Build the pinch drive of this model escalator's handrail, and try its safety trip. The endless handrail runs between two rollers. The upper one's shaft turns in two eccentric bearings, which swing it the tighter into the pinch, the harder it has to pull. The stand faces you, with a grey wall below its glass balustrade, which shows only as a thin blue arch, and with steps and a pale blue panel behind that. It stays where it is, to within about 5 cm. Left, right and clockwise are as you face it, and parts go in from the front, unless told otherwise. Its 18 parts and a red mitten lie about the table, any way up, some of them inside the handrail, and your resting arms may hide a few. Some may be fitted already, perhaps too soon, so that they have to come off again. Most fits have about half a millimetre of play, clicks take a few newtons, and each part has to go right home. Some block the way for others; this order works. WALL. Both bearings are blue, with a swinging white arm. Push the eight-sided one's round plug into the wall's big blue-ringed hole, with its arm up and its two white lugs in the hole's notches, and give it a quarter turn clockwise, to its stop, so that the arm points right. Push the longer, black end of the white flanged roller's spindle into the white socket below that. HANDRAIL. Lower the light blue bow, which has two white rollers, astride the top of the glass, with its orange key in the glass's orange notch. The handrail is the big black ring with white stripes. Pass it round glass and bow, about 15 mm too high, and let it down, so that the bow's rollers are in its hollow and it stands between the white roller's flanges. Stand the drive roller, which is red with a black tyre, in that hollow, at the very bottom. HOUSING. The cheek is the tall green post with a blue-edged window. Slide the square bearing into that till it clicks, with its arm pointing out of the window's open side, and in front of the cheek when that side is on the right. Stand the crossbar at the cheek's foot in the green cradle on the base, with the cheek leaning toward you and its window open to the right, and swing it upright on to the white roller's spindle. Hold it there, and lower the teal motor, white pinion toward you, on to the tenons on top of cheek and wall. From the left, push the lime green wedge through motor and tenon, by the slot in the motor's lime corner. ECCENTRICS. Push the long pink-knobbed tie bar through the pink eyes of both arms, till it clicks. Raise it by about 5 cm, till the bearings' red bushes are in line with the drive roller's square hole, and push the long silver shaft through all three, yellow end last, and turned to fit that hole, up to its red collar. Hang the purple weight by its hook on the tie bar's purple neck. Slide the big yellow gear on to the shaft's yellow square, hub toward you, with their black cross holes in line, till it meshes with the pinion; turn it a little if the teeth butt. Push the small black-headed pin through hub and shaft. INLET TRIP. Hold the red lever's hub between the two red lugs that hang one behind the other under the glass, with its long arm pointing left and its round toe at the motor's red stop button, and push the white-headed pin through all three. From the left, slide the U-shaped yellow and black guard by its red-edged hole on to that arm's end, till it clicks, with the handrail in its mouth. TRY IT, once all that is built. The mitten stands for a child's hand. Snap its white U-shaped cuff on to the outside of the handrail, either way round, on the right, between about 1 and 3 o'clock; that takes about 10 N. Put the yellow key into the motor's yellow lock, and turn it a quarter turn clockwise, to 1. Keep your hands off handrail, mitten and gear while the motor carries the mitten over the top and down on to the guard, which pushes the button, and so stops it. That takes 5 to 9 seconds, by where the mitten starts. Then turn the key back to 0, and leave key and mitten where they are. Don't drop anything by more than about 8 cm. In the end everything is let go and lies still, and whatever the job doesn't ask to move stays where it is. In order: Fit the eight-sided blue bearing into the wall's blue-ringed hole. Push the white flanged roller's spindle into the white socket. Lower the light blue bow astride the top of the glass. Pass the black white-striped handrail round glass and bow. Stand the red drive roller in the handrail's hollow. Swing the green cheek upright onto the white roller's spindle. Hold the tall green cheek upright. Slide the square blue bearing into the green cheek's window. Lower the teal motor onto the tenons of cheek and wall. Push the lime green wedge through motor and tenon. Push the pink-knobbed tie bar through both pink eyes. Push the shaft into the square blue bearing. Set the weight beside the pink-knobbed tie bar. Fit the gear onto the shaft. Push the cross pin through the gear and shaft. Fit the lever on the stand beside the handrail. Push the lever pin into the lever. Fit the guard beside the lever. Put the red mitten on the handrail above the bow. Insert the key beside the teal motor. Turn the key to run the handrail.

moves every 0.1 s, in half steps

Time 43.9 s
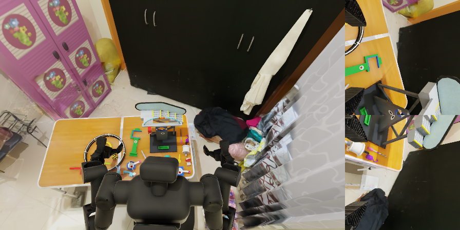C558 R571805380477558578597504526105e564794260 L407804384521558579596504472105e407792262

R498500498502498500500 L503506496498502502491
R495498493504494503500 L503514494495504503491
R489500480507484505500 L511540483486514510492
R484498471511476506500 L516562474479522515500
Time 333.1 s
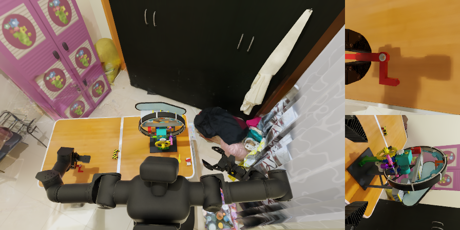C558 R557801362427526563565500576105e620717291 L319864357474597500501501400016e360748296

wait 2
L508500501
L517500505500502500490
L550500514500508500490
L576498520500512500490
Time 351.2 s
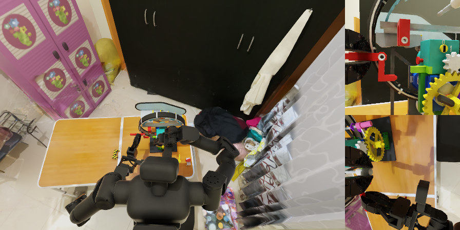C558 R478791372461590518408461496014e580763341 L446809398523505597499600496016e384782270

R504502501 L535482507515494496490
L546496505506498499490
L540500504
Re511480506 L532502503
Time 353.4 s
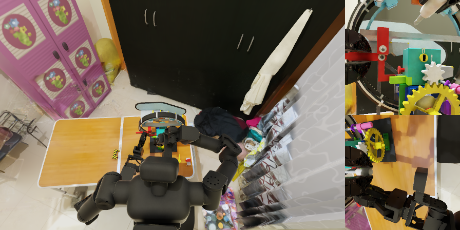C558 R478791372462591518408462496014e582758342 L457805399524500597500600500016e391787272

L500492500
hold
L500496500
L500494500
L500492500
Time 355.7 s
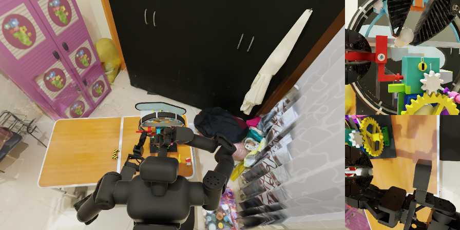C558 R472796374462590519408462496013e577761344 L457801399524500597500600500016e391787272

R455538515
R475522520
R490508523
R497500520
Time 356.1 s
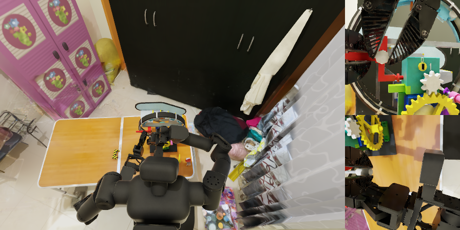C558 R466801378462591518408462496013e571762346 L457801399525500597500600501016e391787272

R498498512
R497498504
hold
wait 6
R497502504504500503490
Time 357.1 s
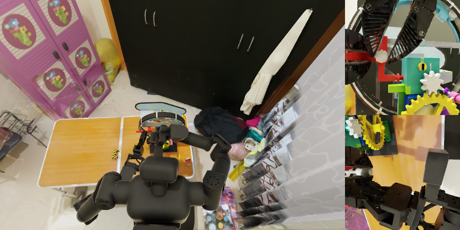C558 R465801379462590519408462496013e571761347 L457801399525500597500600501016e391787272

R497502506508500503490
R501504508
R502504512
R502502510
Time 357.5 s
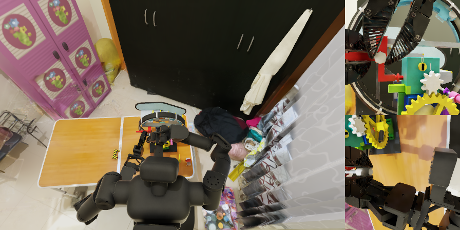C558 R465802381461589521408461495013e571761346 L457801399525499597500600501016e391787272

R501500508
R498500510
R500500512
R499500508
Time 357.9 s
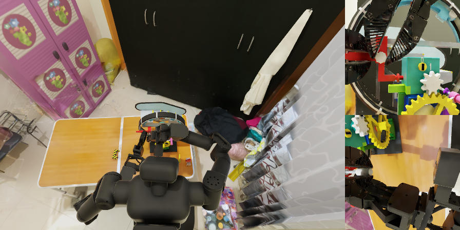C558 R465802383461590521408461495014e571761347 L457801399525499597500600501016e391787272

R499500508
R500500510
R498500510
R499500506
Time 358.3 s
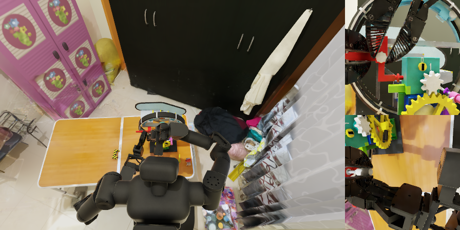C558 R465801384461590521408461495014e570760347 L457801399524500597500600501016e391787272

hold
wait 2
R499500508
R500500514
R501498520
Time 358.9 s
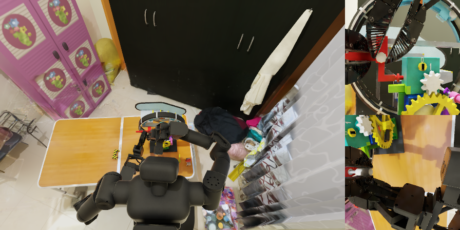C558 R465802386461590521408461495014e570760348 L457801399524500597500600501016e391787272

R503498519502502498490
R507496521502504498490
R509492524504506499490
R509492520504506501490
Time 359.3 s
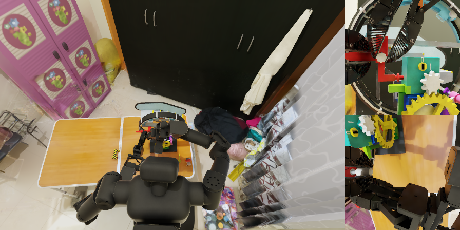C558 R465802387461590521408461495014e569759348 L457801399524500597500600501016e391787272

R508494526
R510492530
R510492530
R509494524
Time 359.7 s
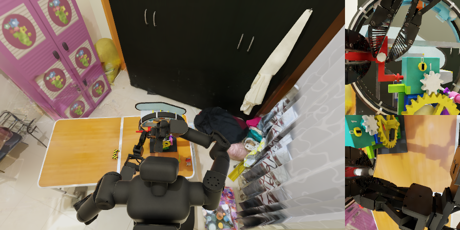C558 R465801390460589522408460495014e569759349 L457801399524500597500600501016e391787272

R509494524
R508494526
R508494526
R509494522
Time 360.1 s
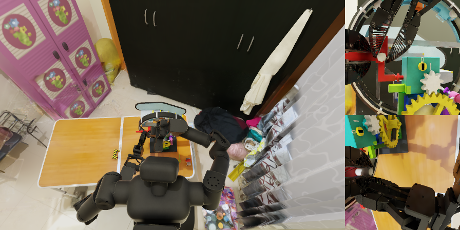C558 R465801391461589521408461495014e569758349 L457801399524500597500600500016e391787272

R509494522
R509494522
R509494522
R509494522
R509494522
R509494522
R509494522
R509494522
R509494522
R509494522
R509494522
R509494522
R507494517502504498516 L500500500500500500516
R506496513502502500516 L500500500500500500516
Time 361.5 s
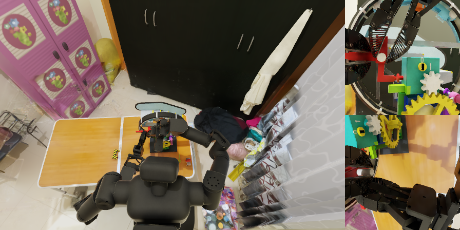C558 R465801392461589522408461495020e568758349 L457800399525499597500600501021e391787272

R503498505500502500513 L500500500500500500513
R500504490498498500505 L498508500498500500505
R496506487 L498508500
R497504491 L498508500
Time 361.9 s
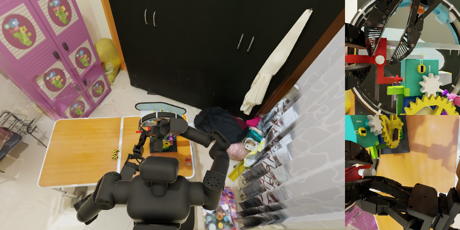C558 R465801392460589522408461495028e569758349 L457800399525499597500600501030e391787272

R499504494 L498506500
R501502496 L498504500
R501502496
hold
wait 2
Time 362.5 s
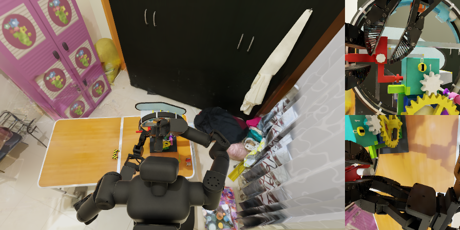C558 R465801391460589521408460495028e569758349 L457801399525499597500600501030e390787272

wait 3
R504494499
R507488497
R513468494
R519450493
